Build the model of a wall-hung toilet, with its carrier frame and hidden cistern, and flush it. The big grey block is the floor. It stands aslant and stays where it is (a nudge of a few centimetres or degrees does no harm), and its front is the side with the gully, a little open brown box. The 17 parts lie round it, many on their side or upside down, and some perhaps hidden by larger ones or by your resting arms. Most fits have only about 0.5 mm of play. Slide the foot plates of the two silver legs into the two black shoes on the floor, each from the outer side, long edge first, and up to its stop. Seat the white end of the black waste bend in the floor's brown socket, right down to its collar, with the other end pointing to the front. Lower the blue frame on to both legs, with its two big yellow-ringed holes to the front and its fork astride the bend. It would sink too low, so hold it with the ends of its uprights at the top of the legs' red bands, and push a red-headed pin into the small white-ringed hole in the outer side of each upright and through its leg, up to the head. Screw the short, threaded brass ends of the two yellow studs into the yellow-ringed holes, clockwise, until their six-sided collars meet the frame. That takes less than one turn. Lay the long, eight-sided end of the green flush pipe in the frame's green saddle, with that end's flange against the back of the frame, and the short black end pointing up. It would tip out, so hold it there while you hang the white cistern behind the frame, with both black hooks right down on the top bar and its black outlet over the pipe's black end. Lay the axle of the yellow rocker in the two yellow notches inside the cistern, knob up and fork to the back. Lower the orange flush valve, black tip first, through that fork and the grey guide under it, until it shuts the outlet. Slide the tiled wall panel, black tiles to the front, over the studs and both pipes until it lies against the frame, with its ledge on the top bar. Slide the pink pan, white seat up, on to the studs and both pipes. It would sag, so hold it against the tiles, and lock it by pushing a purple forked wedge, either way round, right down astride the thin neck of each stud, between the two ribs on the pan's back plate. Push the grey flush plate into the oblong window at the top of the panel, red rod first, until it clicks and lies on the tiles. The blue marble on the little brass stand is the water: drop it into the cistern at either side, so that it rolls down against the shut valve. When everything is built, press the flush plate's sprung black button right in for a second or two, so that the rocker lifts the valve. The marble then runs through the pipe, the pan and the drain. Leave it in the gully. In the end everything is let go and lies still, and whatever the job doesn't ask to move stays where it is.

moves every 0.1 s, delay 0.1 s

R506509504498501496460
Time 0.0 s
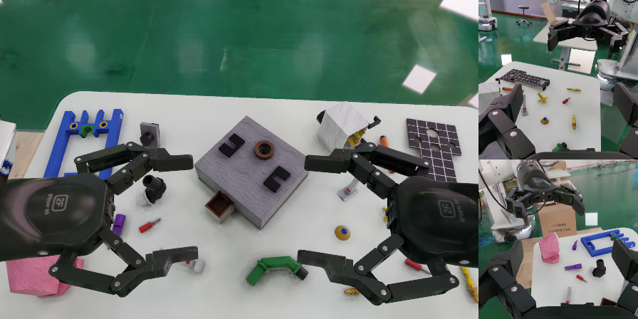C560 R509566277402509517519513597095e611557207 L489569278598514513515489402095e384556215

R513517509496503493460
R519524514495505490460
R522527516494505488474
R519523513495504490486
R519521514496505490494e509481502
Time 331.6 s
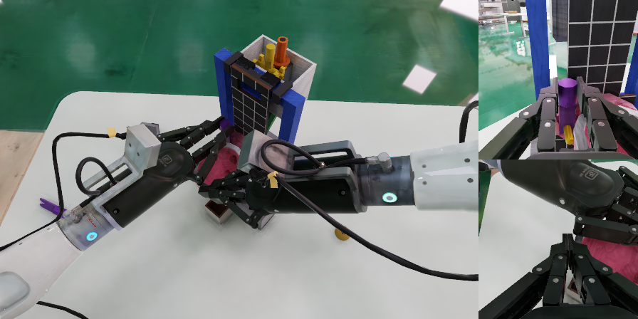C560 R481611299415549517520502598000e599549237 L491609330574503568568500426021e404577216

R507493489 L499502500500500500509
R520490488498501499500 L498489500500500500506
R529489489496501499500 L498473499
R523492491497501499500 L494480500
R524496495493504498500 L485486498500498508500
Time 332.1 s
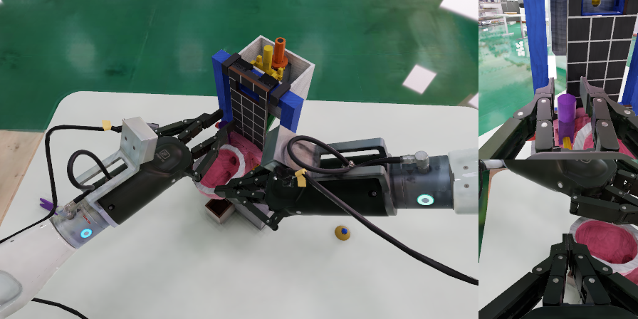C560 R490607298416550519524503597000e605544233 L491604330574503567567500426029e400574215

R529498495488508496500 L479483495500497513500
R523499497491506497500 L479487496500497511500
R524499498491506497500 L472505496499500514500
R529502496486509496500 L470511492499504517500
R535501500486511495500 L461510496500505520500
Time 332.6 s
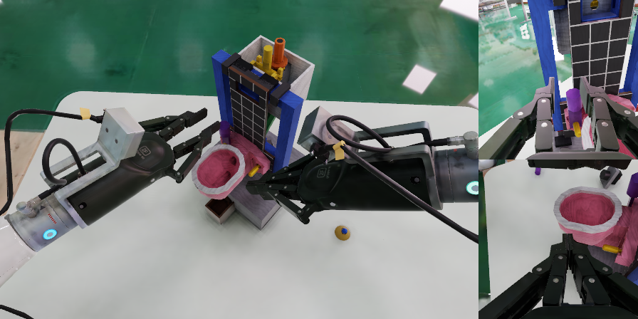C560 R503606298421558521538519591000e610537231 L483601326571519567567512426029e387561212

R535501501487511495500 L462509497499506520500
R535501500487512495500 L464507497498506519500
R535501499487513495500 L465503500498506519500
R535501499488513495500 L467503500498506519500
R534501499488512495500 L469500502499506519500
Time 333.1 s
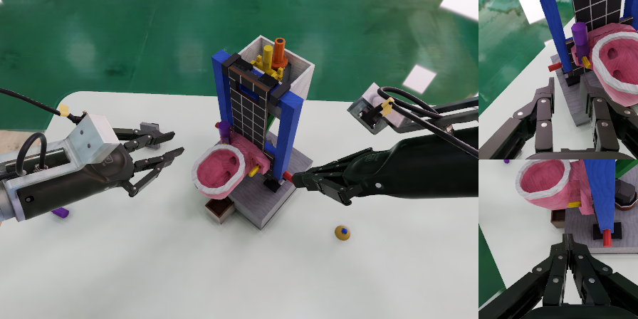C560 R521607301432569524561535572000e613527229 L466611321568547556551525418029e377539219

R534501500488513495500 L470501501498506519500
R534501500489514496500 L472502500497506519500
R534501499489514496500e502492497 L473501501497505519500
R536502499489515496500 L476503500497505519500
R534503499490514495500 L476505499496506519500
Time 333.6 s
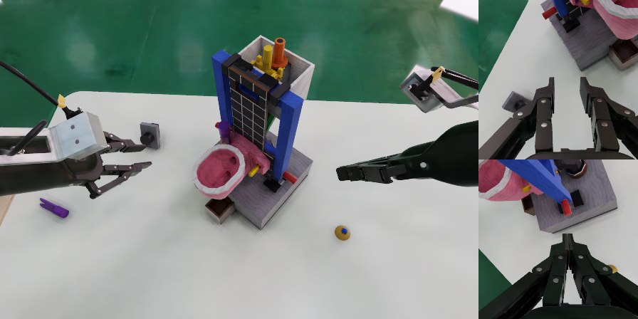C560 R540607304444578527580542544000e614521228 L451617318553572545534530411029e378524226

R534503498490515495500 L476506497496506519500
R534502499490515496500 L476507497496506519500
R534502500491515496500 L475509496496505519500
R534502500491516496500 L475510495496506519500e516492523
R532502499492516496500 L474511494496507519500e517494522
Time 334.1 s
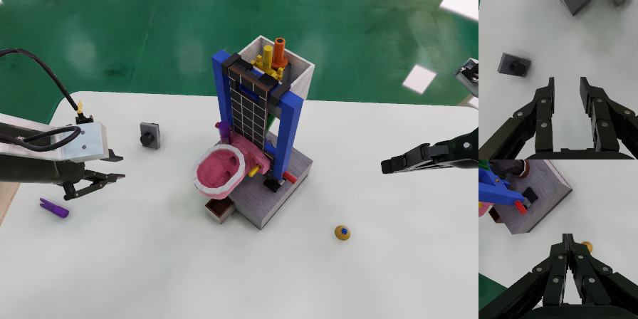C560 R559607307458586529591541510000e614516228 L437622316529589534516531406029e384515237

R518502497495509497500 L473514492496507519500
R504502495 L472515492496507519500
R498503493 L472515493497508518500
R498504492 L472517493497509518500
R498504493 L471519492496509518500
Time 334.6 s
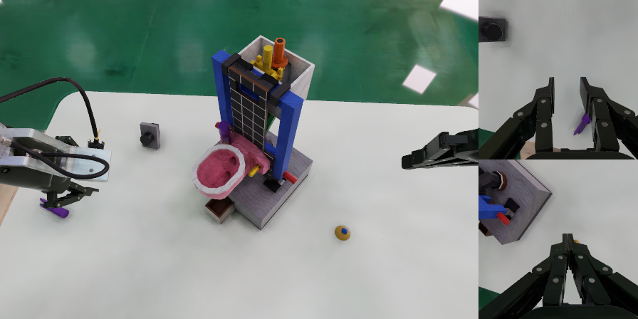C560 R566607308464589530592538498000e614514229 L422630312502597526494526404029e392513247

R498503493 L472521491496508518500
R498502495 L483514493497505511500
R499501497 L484514493498506511500
R499501498 L474518493497506515500
L482514492498505511500
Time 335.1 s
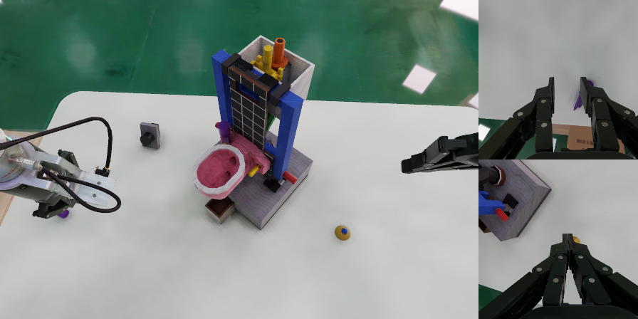C560 R565608306464589528593538498000e614514229 L410638309480595523478518404029e400516254

L485513494498505510500
L480513495499505512500
L481515492498505512500
L491508495499503507500e508514504
L492507496499503505500e505513502
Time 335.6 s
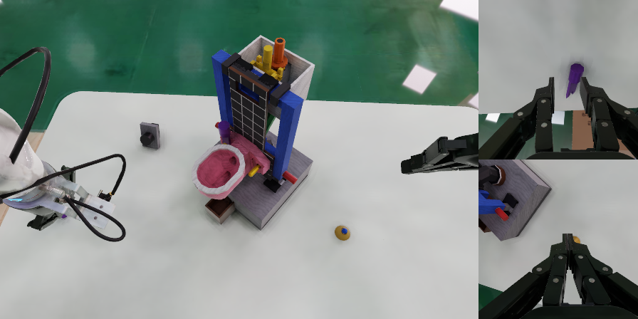C560 R565608306464589528593538498000e614514229 L401644307465591522467510406029e408521259

L489507496499503506500
L488507494499502506500
L492506496499502505500
L492505497499502504500
L492504497500501504500
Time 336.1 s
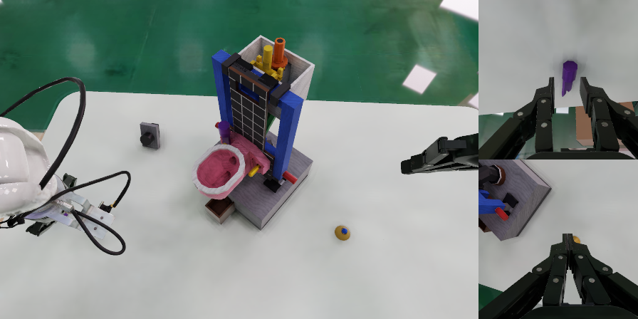C560 R565608306464589528593538498000e614514229 L398648306458588523462506408029e410526260

L492503497500501504500
L493504497499501504500
L494502498499501503500
L496500499
L497499499
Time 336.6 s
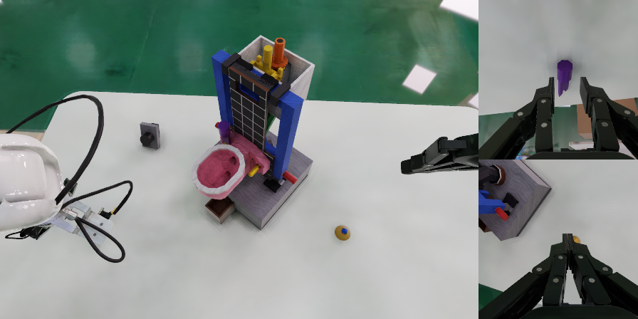C560 R565608306464589528593538498000e614514229 L395650305455586524460504409029e412528260

L497499499
L497499499
L498499499
hold
hold
hold
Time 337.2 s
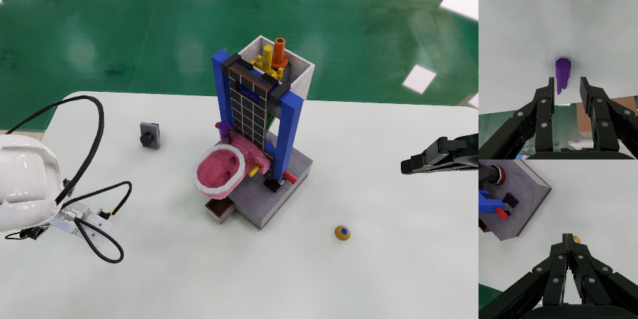C560 R565608306464589528593538498000e614514229 L395649305454586523460503409029e412529260

hold
L496507503502500500500
L492513505504501499500
L492511502503500499500
L492509500502500499500
L494509503503501499500
L493510502
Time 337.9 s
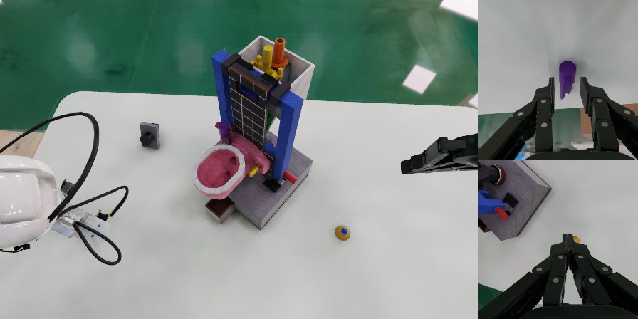C560 R565608306464589528593538498000e614514229 L392654307455585528458508409029e409531258

L496507500
L496506501
L496506502501500500500
L496507502
L496507501
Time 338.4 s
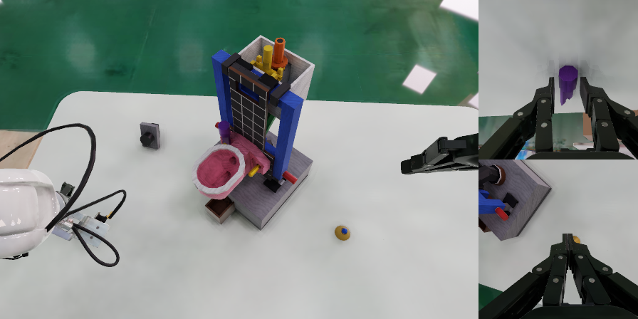C560 R565608306464589528593538498000e614514229 L390657308456585530458510410029e408534257

L497504501
L499502500501500500480
L500501500501500500480
L499501499500500500487
L499501499500500499489
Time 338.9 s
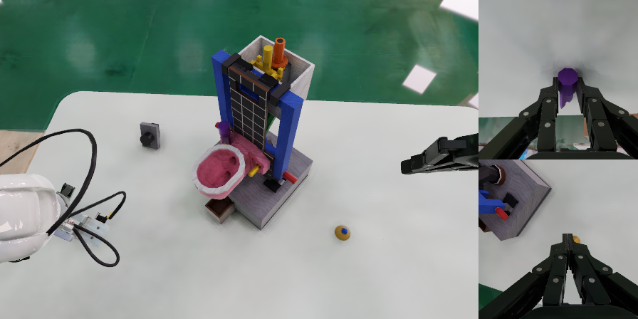C560 R565608306464589528593538498000e614514229 L390658309456584531458511410021e408535257

L499501499500500499489
L499501498500500500489
L500501498
hold
hold
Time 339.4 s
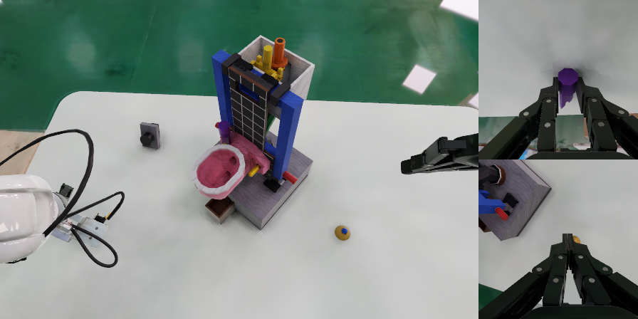C560 R565608306464589528593538498000e614514229 L389658309456584531458511410020e408534257

hold
L501487499498499500490
L501475499496498500490
L507460506497497498490
L513454509498496495490
L526453509499495489490
L535453509499494484490
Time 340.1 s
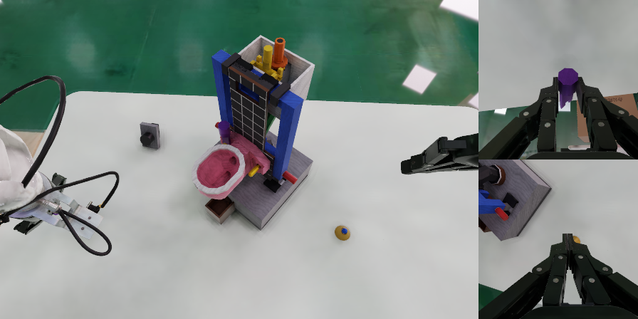C560 R565608306464589528593538498000e614514229 L394645307460589522461506408020e406524258

L540454509501495482490
L540454509503495482490e479475484
L541456507503495482490
L541458506503495481490
L543461505503495481490
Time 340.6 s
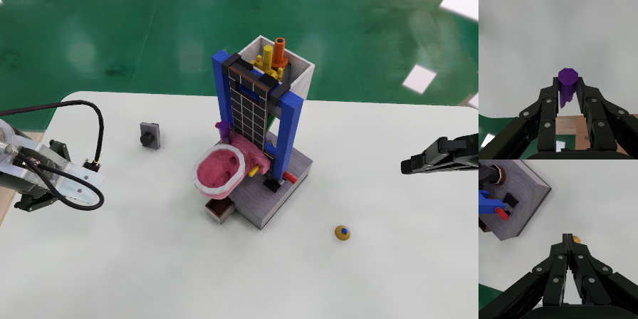C560 R565608306464589528593538498000e614514229 L416625309488597520472516405020e398510252

L544463506502494481490
L539470506501495483490
L533476505500496486490
L530480504500496487490
L532480504500497487490
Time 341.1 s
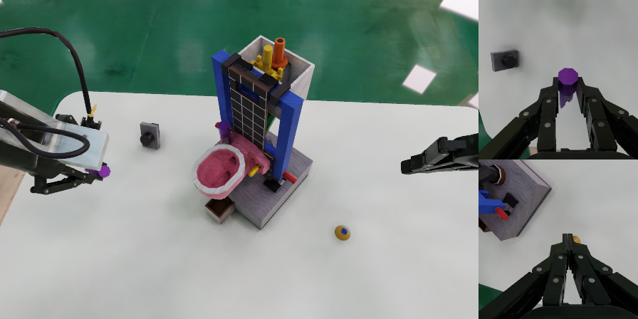C560 R565608306464589528593538498000e614514229 L436611310515597521485523404020e393507247

L532481505499497487490
L531483504499496487490
L531484502499497487490
L532483503498497486490
L530483504498497487490
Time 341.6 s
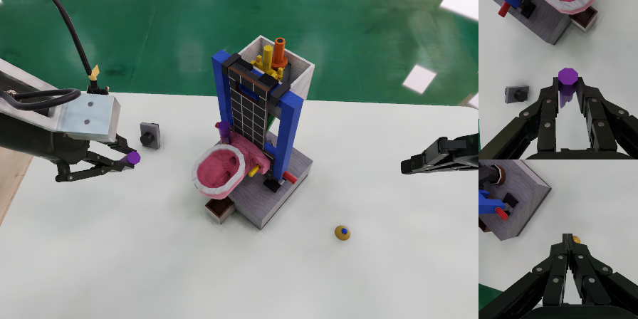C560 R565608306464589528593538498000e614514229 L452603311536591520496523403020e392508246

L531484502498497488490
L534483502498497487490
L532483503498497487490
L531484503497498487490
L532484503497498487490
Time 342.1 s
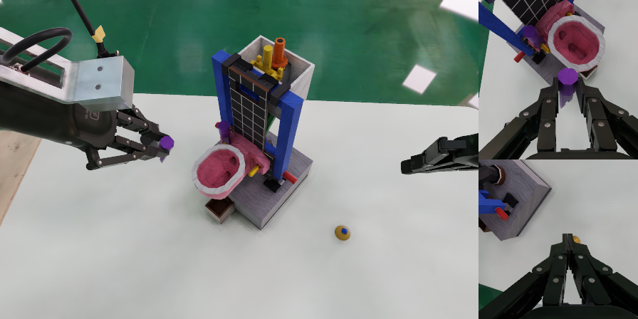C560 R565608306464589528593538498000e614514229 L468595312555581519506519402020e392512247

L533485501497498487490
L534485502496499487490e505517506
L534486503496498487490
L533490499496499488490
L532500499495499488490
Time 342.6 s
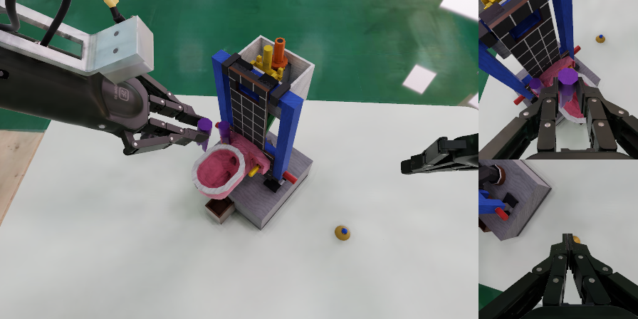C560 R565608306464589528593538498000e614514229 L485588312572568516513510401020e394519249

L534508502495499487490
L528512500496500489490
L519516500497500494490
L513518502498500497490
L511516502
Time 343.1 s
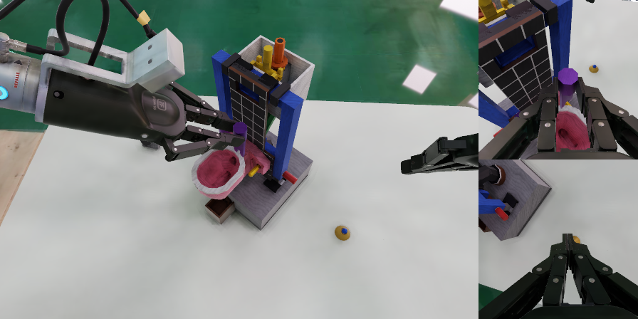C560 R565608306464589528593538498000e614514229 L497593313581557513515502401020e399529252

L510513501499500498490
L507507501
L506505502
L506503504
L507503504
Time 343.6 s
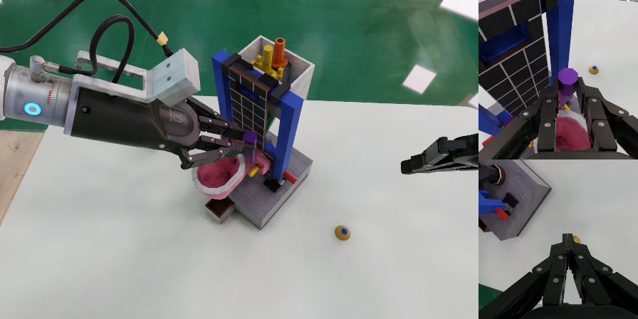C560 R565608306464589528593538498000e614514229 L500599313582555512515500401020e402533253

L507503504
L506503503
L506503503
L504502503
L502500502
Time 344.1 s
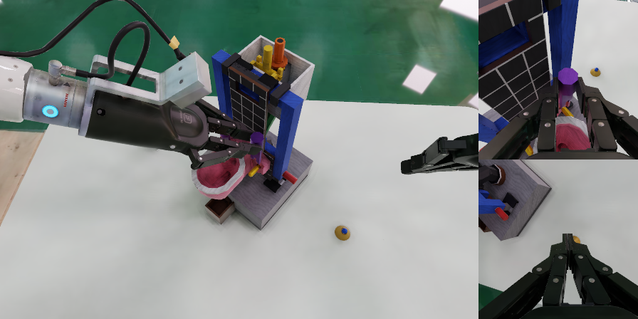C560 R565608306464589528593538498000e614514229 L503601314583555512515500401020e404534254

L500499502
L500499502
L500499501
hold
hold
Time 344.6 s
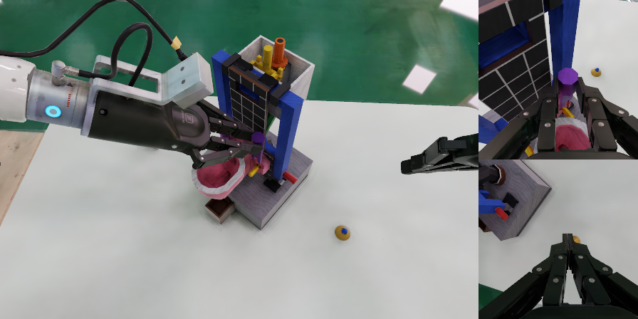C560 R565608306464589528593538498000e614514229 L503601315583555512515500401020e405535255

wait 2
L501501503501501498490
L502503504501502496490
L504505500499502497490
L505505497
L504503498
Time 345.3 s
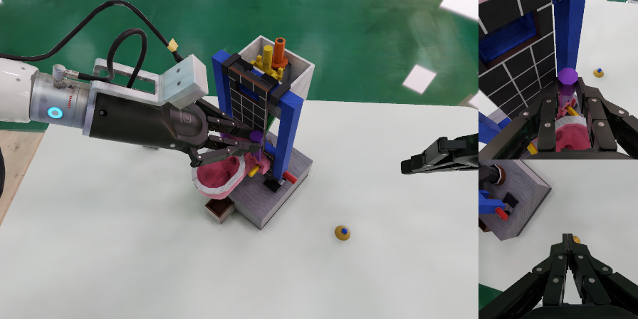C560 R565608306464589528593538498000e614514229 L503602316584553511513501401020e408537256

L502503499
L501504499
L502505499
L501505500
L501504501
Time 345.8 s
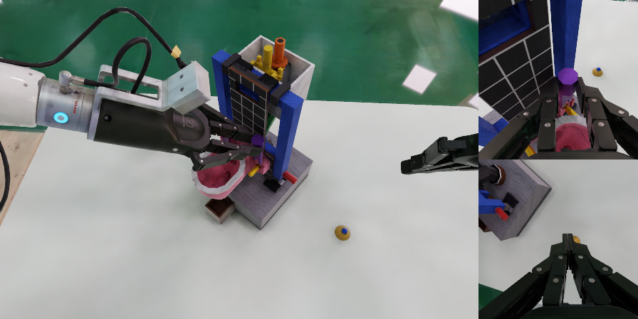C560 R565608306464589528593538498000e614514229 L503605316584552511512501401020e409538256

L501503500
L502503500
L501503500
L501503500
L501503500
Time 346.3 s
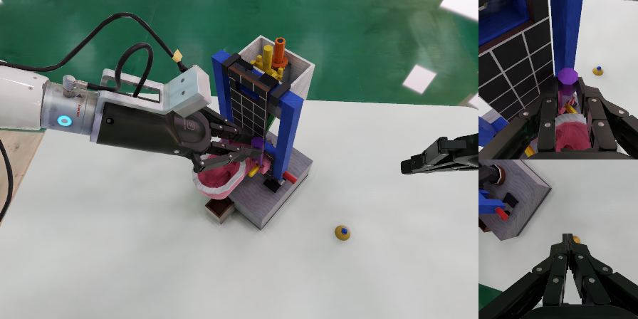C560 R565608306464589528593538498000e614514229 L504606316585552511512501401020e410539257

L501504500
L501504501
L501505501
L501507501
L501508501
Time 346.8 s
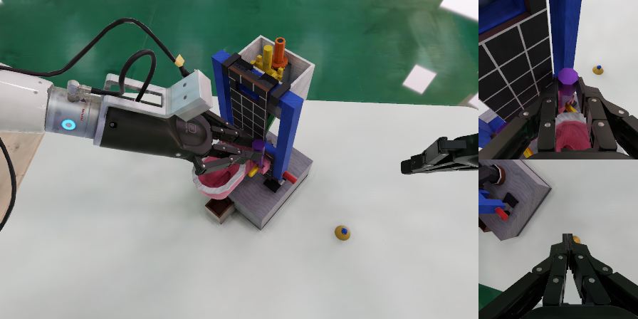C560 R565608306464589528593538498000e614514229 L504608316585552511512501401020e411540257

L500505500
L500504500
L501505501
L500505501
L500504501
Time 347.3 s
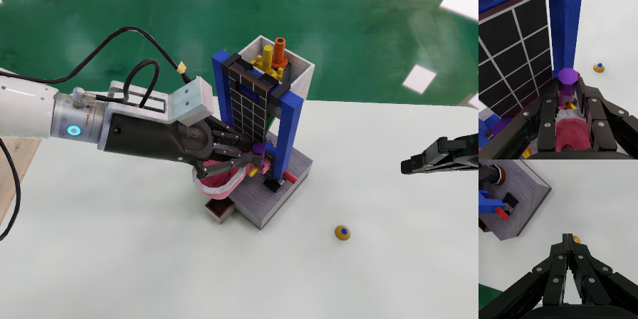C560 R565608306464589528593538498000e614514229 L504611316585552511512501401020e412541257

L500503501
L500503501
L500503501
L500503501
L500503501
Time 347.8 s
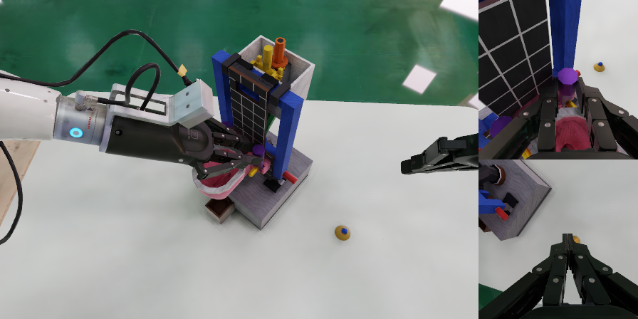C560 R565608306464589528593538498000e614514229 L504612316585552511512501401020e413542257

L500503501
L500503501
L500503501
L499503501
L499503501
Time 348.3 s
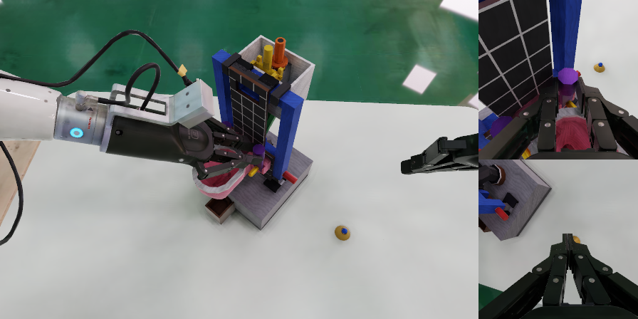C560 R565608306464589528593538498000e614514229 L504612316585552511512501401020e414542258

L500503501
L500503501
L499503501500499500514
L499503501500499500509
L498502500499499501506
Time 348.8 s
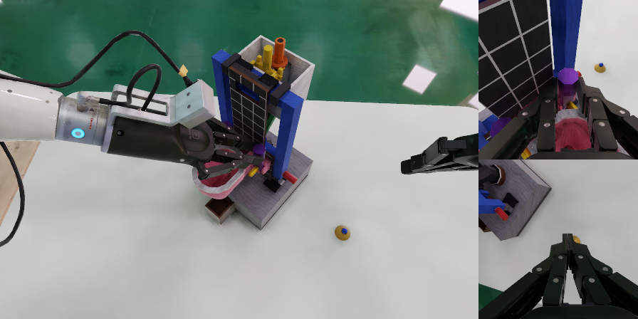C560 R565608306464589528593538498000e614514229 L504612316585552511512501401025e414542257

hold
hold
hold
L496488498501500501500
L492475497
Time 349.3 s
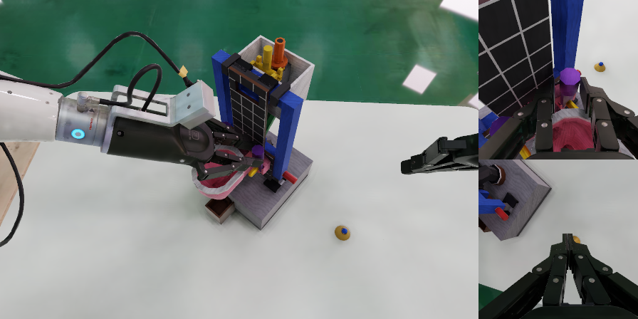C560 R565608306464589528593538498000e614514229 L504612315585552511513500401028e412541256

L480477492507503504528
L471486485513505508528
L475494487510503506519
L472495489510502506505
L472495483512505508500
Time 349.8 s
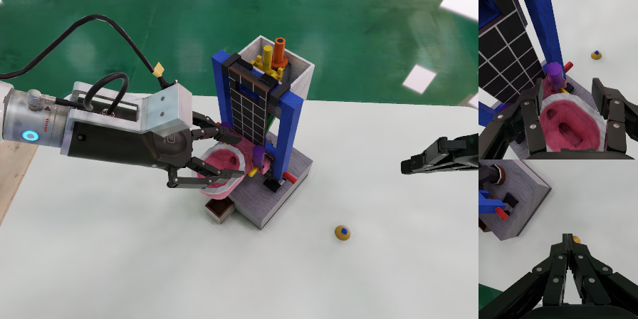C560 R565608306464589528593538498000e614514229 L496604310581557514506515401055e397535248

L477496487509503506500
L475497491510504506500
L473498486513507508500
L470498487515508508500
L470498491516508507500
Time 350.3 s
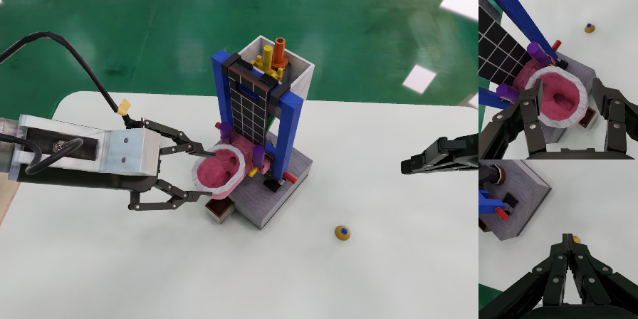C560 R565608306464589528593538498000e614514229 L483603302575564518491536407056e386531238

L472502495515508507500
L474506496515508506500
L477506499515508505500
L477509499514508505500
L479508500514509506500
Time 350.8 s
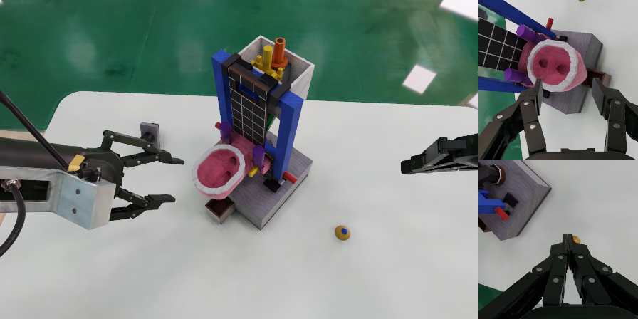C560 R565608306464589528593538498000e614514229 L470605301571566525471559425056e379529227

L479508499514509506500
L479508501515508506500
L480509501515507505500
L482510503515507505500
L483512504515506506500
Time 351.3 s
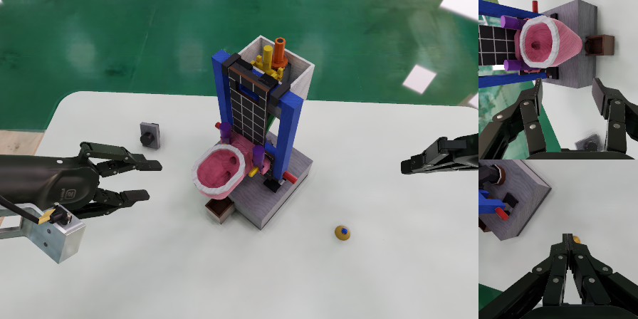C560 R565608306464589528593538498000e614514229 L460608303568565533453574452056e375530219

L485512506515505506500
L486512506515504505500
L488513508515504505500
L488515507515503506500
L489515508515503506500
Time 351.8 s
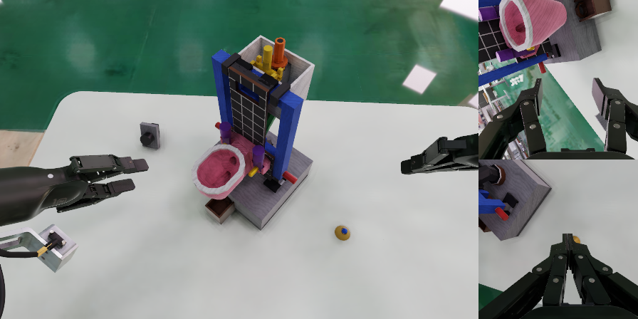C560 R565608306464589528593538498000e614514229 L452613309565561546440578482056e374533211

L489516507515502507500
L490516507515502507500e502519485
L492517506514501507500e503522484
L493522504513502508500
L494521505512502509500
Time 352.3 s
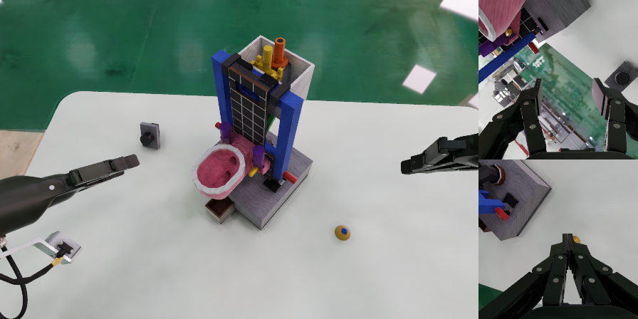C560 R565608306464589528593538498000e614514229 L445618316559553561428568510056e374540205

L493519512512501510500
L495520516511500511500
L496522522510500513500
L497521526509500515500
L501509518506500509500
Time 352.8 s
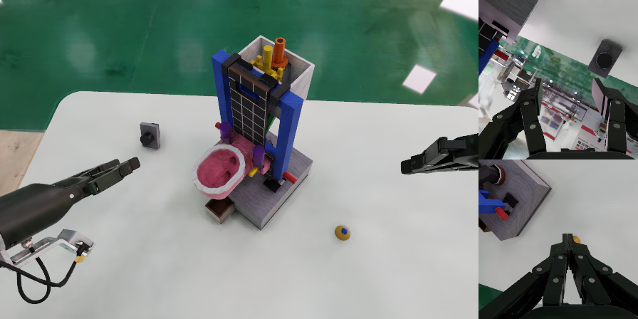C560 R565608306464589528593538498000e614514229 L439629324547553571414546523056e378550204

L503504522505500508500
L500513527505500513500
L501505527505500511500
L500496533506500510500
L498502532505499511500
